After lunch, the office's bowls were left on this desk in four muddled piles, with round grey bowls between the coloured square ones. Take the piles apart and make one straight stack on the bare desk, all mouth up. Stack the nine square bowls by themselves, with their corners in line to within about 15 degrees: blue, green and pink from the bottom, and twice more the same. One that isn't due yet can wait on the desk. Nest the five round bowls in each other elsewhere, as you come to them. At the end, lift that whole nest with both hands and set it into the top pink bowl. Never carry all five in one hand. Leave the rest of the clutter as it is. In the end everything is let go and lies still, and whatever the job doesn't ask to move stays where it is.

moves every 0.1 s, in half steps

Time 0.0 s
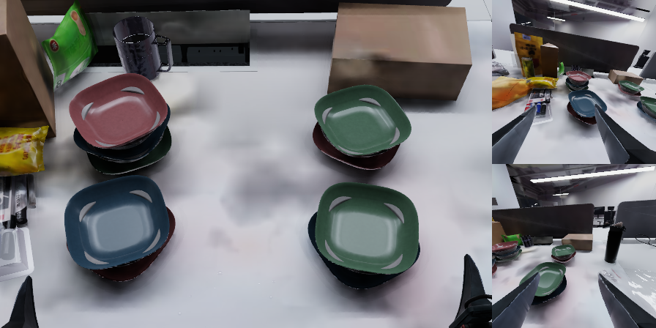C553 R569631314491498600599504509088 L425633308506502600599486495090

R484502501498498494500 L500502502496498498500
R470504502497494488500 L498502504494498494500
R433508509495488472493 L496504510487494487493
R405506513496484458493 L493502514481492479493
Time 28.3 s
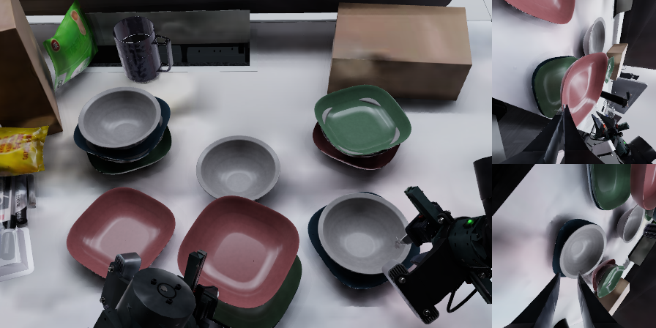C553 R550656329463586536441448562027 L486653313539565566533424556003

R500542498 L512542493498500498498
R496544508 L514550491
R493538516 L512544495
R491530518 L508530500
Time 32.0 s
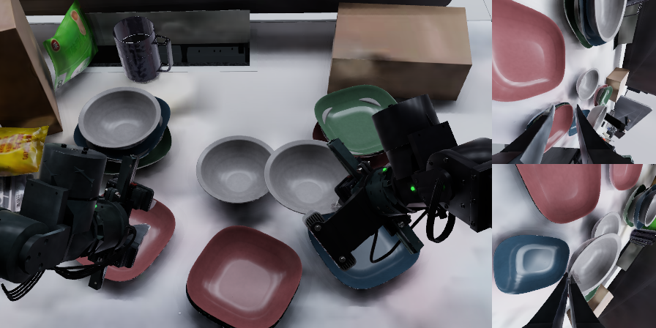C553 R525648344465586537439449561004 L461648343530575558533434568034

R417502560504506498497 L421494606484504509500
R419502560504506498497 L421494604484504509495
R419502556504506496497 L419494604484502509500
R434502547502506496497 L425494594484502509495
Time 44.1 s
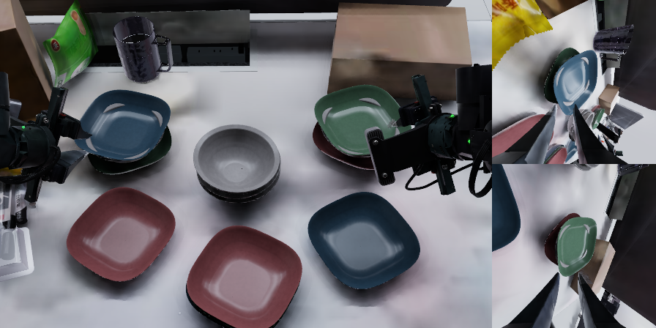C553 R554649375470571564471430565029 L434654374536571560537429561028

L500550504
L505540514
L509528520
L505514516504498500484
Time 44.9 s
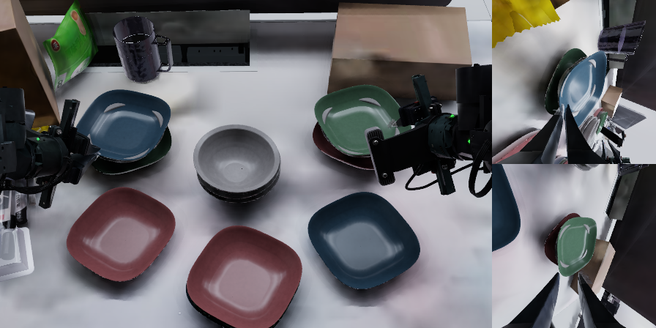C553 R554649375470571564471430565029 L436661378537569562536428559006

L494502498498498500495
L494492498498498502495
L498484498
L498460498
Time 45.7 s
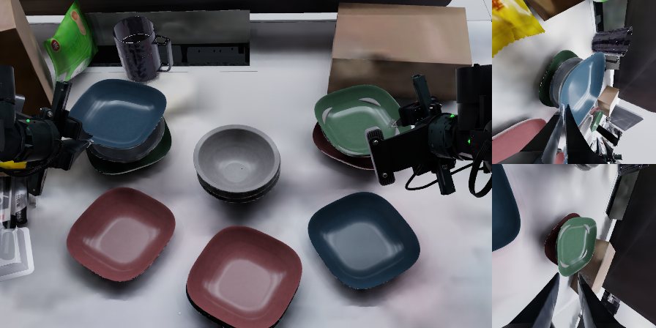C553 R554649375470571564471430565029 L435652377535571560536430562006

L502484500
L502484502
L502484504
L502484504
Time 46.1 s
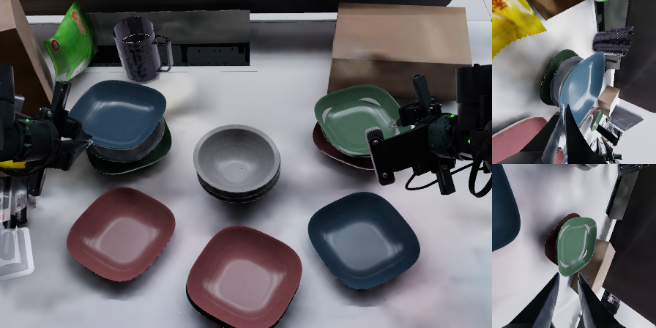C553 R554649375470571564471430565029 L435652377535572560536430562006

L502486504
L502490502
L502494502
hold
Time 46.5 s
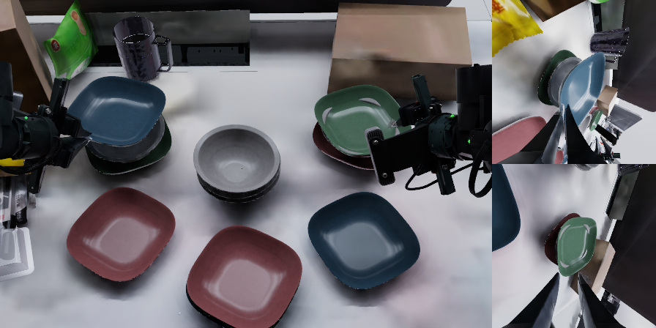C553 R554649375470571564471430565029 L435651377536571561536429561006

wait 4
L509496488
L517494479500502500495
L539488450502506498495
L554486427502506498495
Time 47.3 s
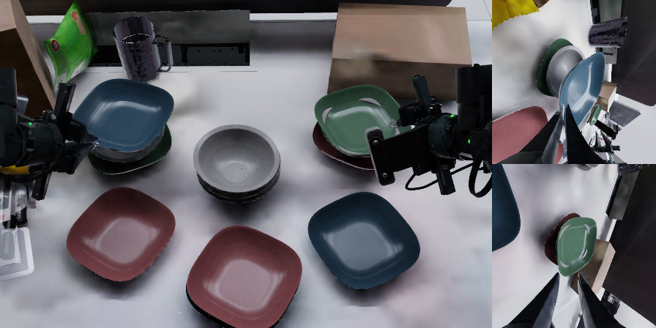C553 R554649375470571564471430565029 L440648371538570561537428559006

L573484404502508496495
L579482398504508496495
L582490392504506498495
L582496392502506498495
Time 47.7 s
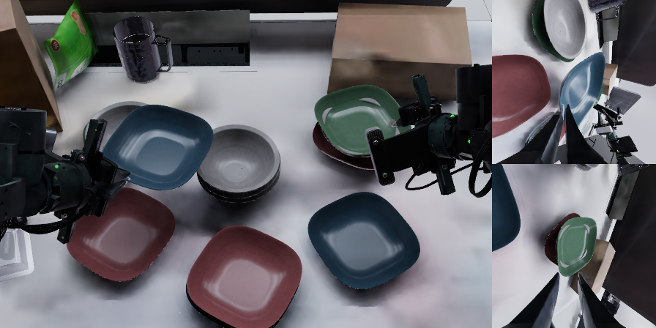C553 R554649375470571564471430565029 L456644351544567560539426554006

L579504394502506498495
L577510394502504496495
L577518394504504498495
L579522396504504498495
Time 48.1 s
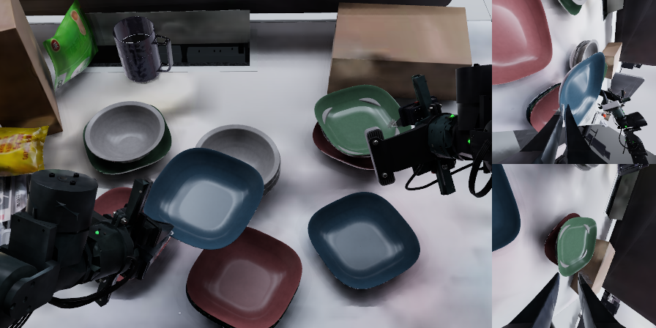C553 R554649375470571564471430565029 L471645331549565558541424551006

L569526407504502498495
L560530419502500496495
L539524448
L522518469502496500495
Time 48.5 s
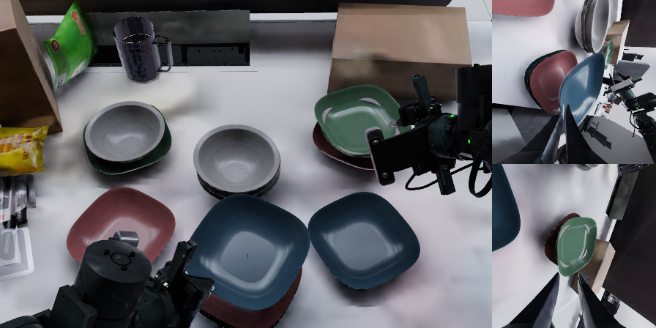C553 R554649375470571564471430565029 L485649314554563556541422547006

L506510490
L496508500
L494506504
L494508504
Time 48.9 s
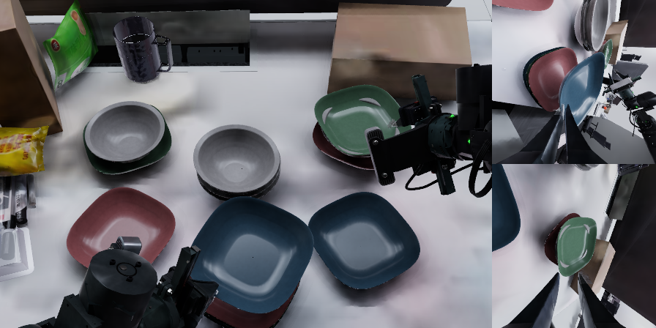C553 R554649375470571564471430565029 L486650313554562557540421547006

L494508504
L494508504
L494508502
L496506502
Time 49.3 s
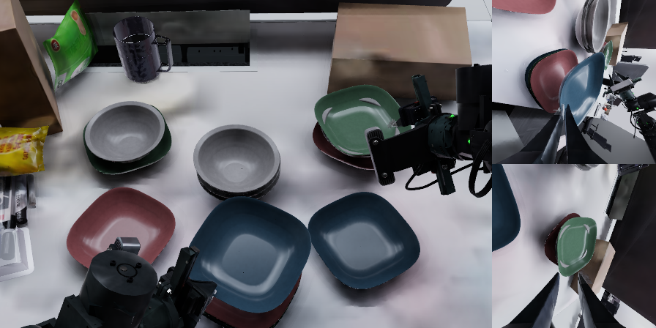C553 R554649375470571564471430565029 L485650313553562558540422547006

hold
hold
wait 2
R496510498502502500500 L500512500
R492520496502504500500 L498524500
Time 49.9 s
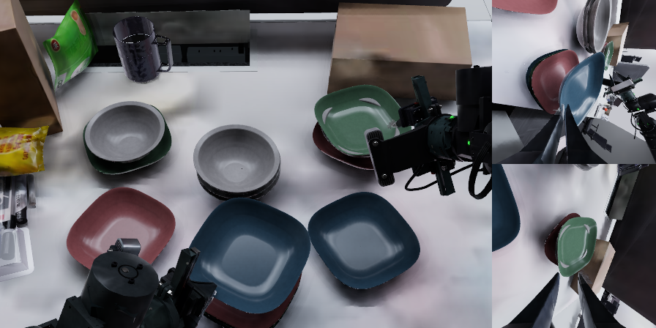C553 R554650375470571564471429565029 L485652313552562558541422547006

R490538498502510498500 L496540500
R486546501502512498500 L496546502498500498495
R488544509502510498500 L498538504
R493534518502508498500 L502526502
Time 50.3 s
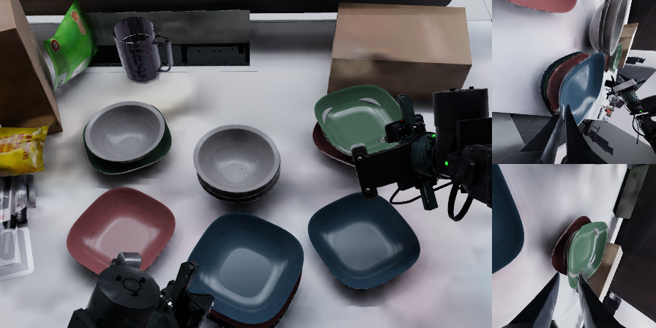C553 R551659375474571565474430566029 L484660313552564557541423549006

R495520522502506498500 L504508500502502498523
R495516520 L502500496500502498523
R497506514502502500483 L498496494500502500530
R501504510502502500483 L495496490500502500516
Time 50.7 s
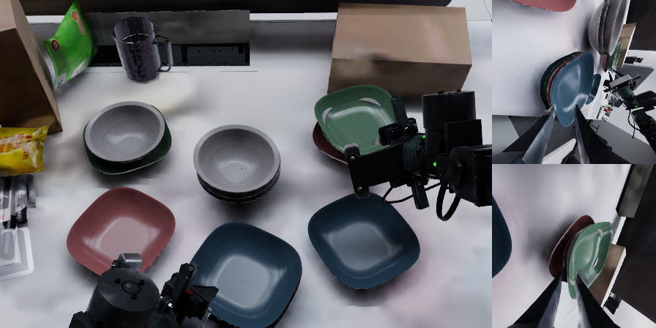C553 R550662378475571566474430566018 L484660313553562558540422548035

R502500506502502500477 L493496488498502500509
R502496504502502500486 L489498483
R502496502 L491484484
R502500496 L491472486
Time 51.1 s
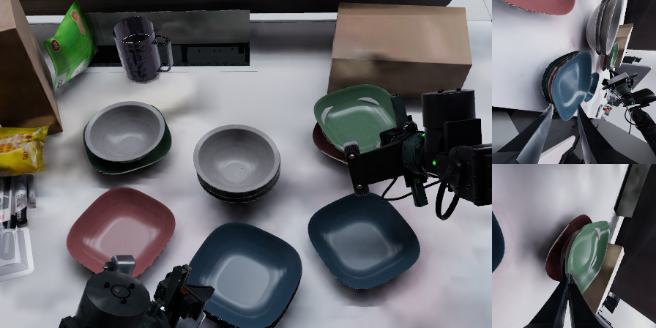C553 R550661378475570567474429565002 L483657311553562558539421548039

R502492496 L491464488
R502482496 L491464488
R502458498498502502499 L495482488
R502438502 L496496492
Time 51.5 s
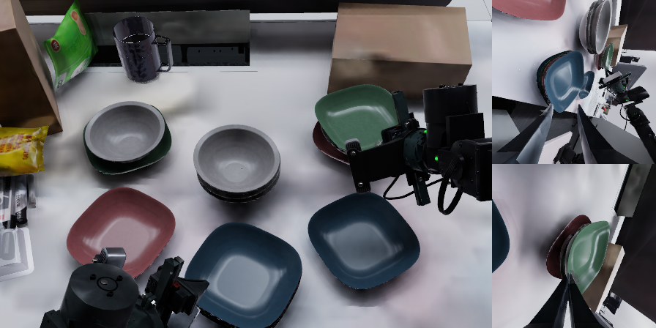C553 R550660378475571565474430567002 L482651311553561558539421547039

R500440502 L498504494
R500456500 L500502496
R500480496
R500488498
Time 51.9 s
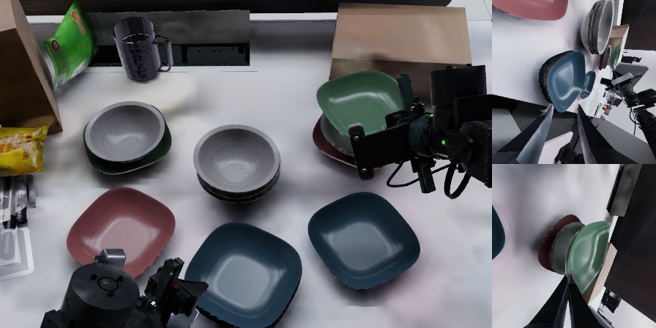C553 R550652378475571566475430567002 L481651310553562558540422548039

R498490500
R498490502
R498490502
R500490502
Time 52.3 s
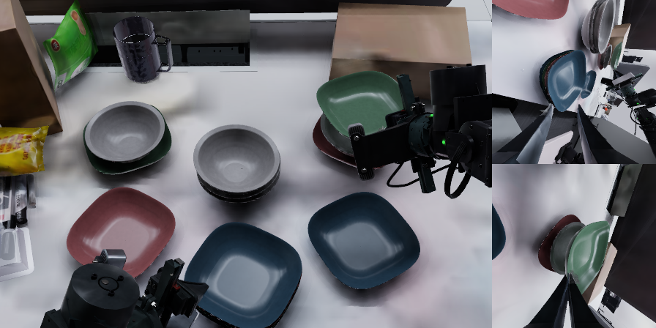C553 R550652378475571566475430567002 L481651310553563557540422548039

R500490502
R500494502
R498496500
hold
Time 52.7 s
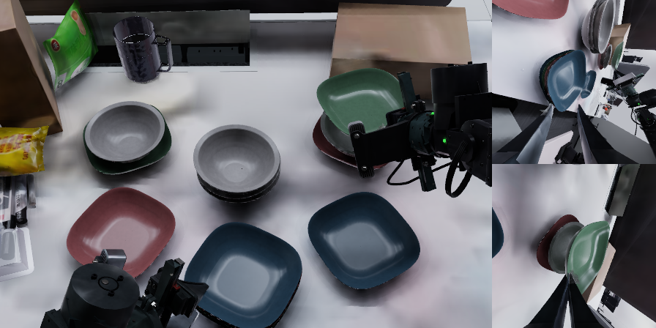C553 R550651378475571566475429566002 L481651310553563557540422548039

hold
hold
hold
R495498490498496502499 L491500512
R487496481498494502499 L485500521498498502500
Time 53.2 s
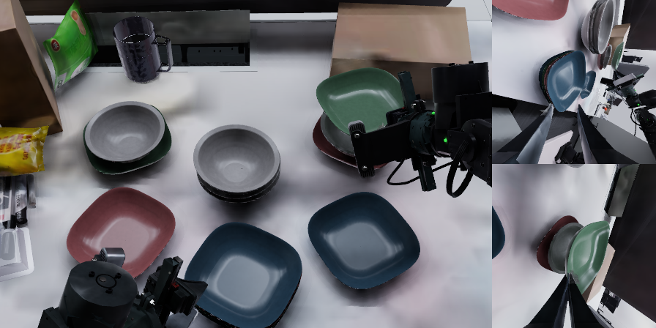C553 R550650377474570566475429566002 L481651311553563557540422549039

R468490454500484502499 L465502552496494506500
R453486434502476500499 L452506574492492510500
R432482411504468502499 L435508595487490511496
R425482400506464502499 L429510603485492513500
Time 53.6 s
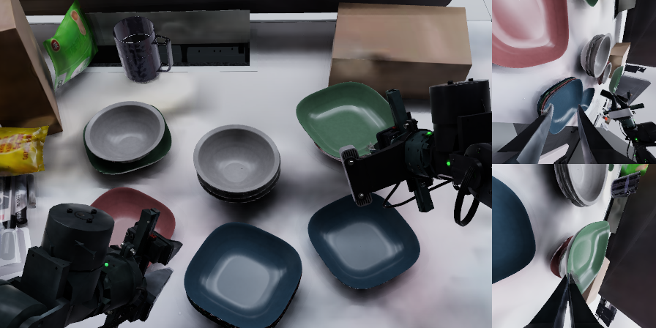C553 R541647364463569562467428561002 L471651327545569557539427556038

R423488394506460502499 L427512606485492513494
R423492396506460502499 L427512606485492513500
R423498394506460502499 L427512606485492511495
R421504394506462502499 L425512606485490511500
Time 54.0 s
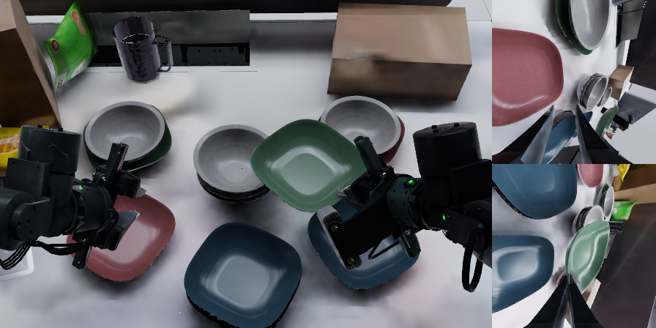C553 R526645343448567553455426550002 L456652350535576555539435565033

R423512394506462502499 L425512604483490511495
R423516394508462502499 L425512604483490513500
R433520407506466502499 L431512593483492511495
R440520419506470502499 L438514581483492511500
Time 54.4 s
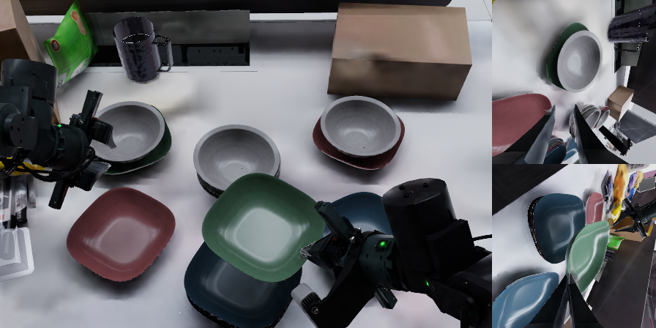C553 R513648323436565541447424536002 L443653371527582550538443573028

R461516448506480502499 L455514552488494507500
R474510467504486500499 L470512531490496505500
R487504487504494500499 L486508509494498504500
R494502496 L494506500
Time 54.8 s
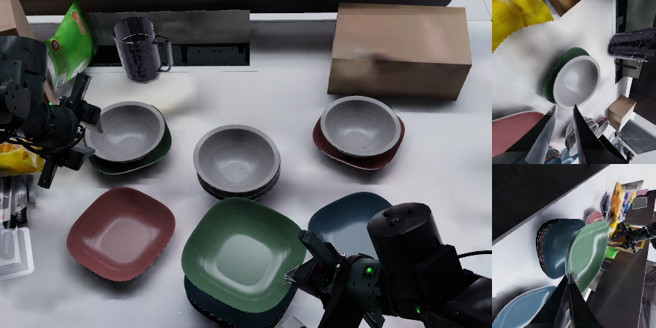C553 R509649317432563537445423531002 L437654377523585547537447576027

R498504500 L498506496
R500504502 L498506496
R500504502 L498506496
R500506502 L498506496
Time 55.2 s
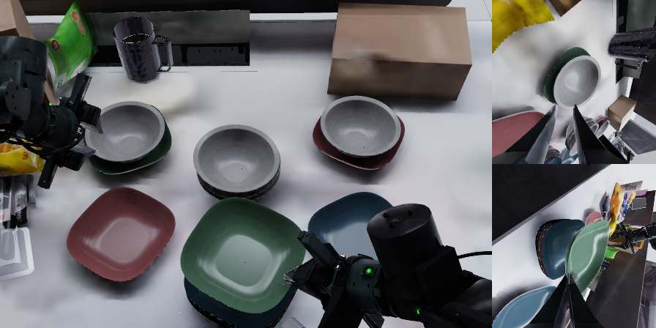C553 R508649317432563537445422530002 L437654377523585547537447577027

R500506502 L498504496
R500504500
hold
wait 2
R498512504 L498516498
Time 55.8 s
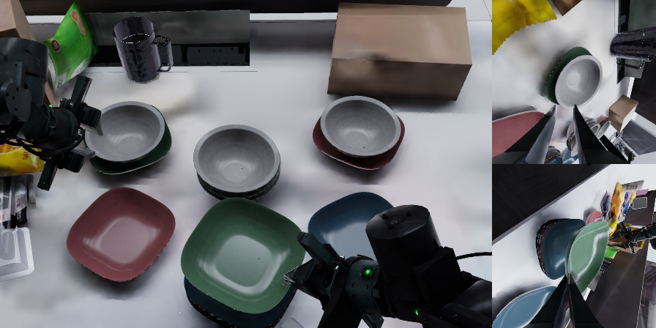C553 R508650318432563538444422530002 L437655376523586546537448577027

R498524506500498500499 L494530494
R496538508500496500499 L496540500
R492544510500494500499 L500540510
R492538508 L503536520
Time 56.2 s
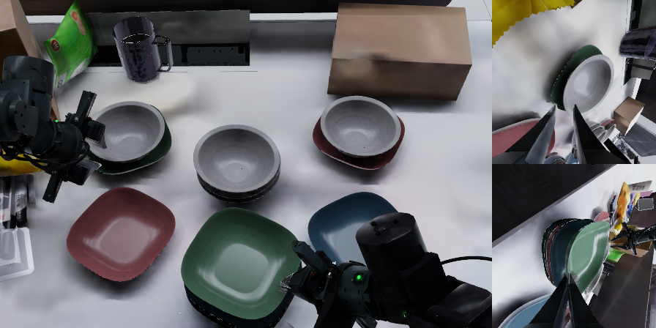C553 R507658319433565536443424530002 L437662376523586546538449577027

R496526504 L505534520
R498508500502498504527 L505518516502500500485
R500500498500498502527 L501504512502498500485
R504494496500498502531 L501496510504498498479
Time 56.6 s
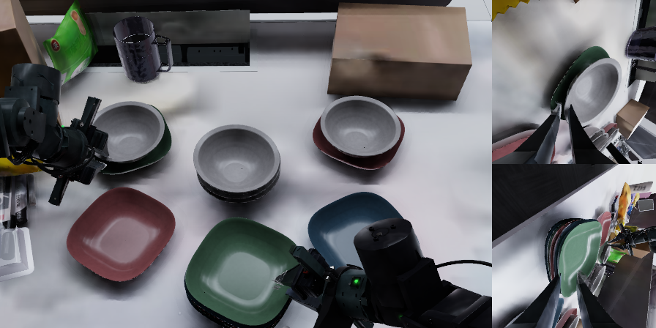C553 R507660319432563537443423528029 L438666377523586546538449577010

R508492494498500502515 L502496508502498498486
R514496491496500500508 L502496504502500498495
R517496487
R515482487 L500486502
